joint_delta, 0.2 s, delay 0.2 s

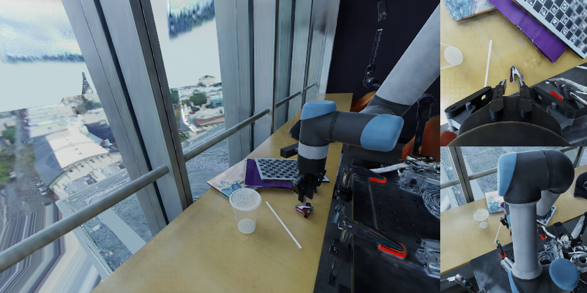R joints -195 -61 131 -161 -90 11, 457 15 87, 0 0 -100, -44 -90 0, 29. Camera 393 509 481, 58 -71 -40, -79 -60 -10

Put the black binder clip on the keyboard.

R493505500499501449539
